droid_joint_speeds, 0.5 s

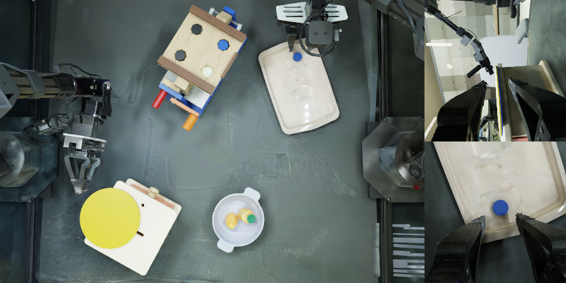R joints -58 28 4 16 83 -152, 272 -222 31, -48 0 -87, 0 100 0, 37. L joints 35 24 46 -48 103 -105, -61 271 115, -99 16 0, 0 0 -100, 26. Camera -7 -7 856, 6 0 -100, 0 -100 0

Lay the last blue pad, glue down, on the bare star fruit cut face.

[0.01, 0.01, 0.05, 0.01, -0.06, -0.01, 0.41, 0.00, 0.00, 0.00, 0.00, 0.00, 0.00, 0.59]
